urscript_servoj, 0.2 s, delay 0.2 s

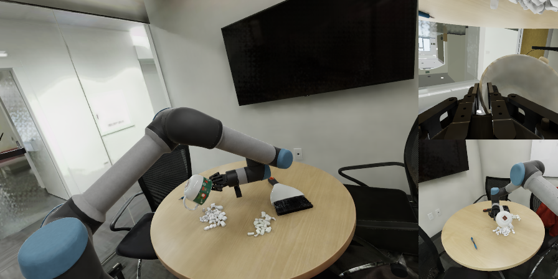R joints -205 -26 61 -36 -58 -6, 562 34 133, -54 84 -1, -83 -54 -12, 12. Camera -92 -518 559, 79 56 -25, 52 -83 -23
servoj([-3.5741, -0.4542, 1.0632, -0.6203, -1.0046, -0.1134])
rq_move(220)

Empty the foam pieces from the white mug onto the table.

servoj([-3.5329, -0.6881, 1.2089, -1.1564, -1.0404, 0.1580])
rq_move(255)
